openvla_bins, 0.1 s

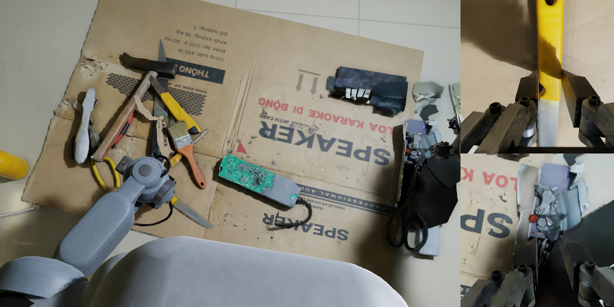R 524 -12 1061, -1 -4 100, 100 -3 1, 23. L -178 119 1163, 0 22 97, 56 -81 18, 20. Camera 1176, 0 -22 -97

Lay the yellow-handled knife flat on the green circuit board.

128 129 128 127 128 128 57 128 128 128 128 128 128 0
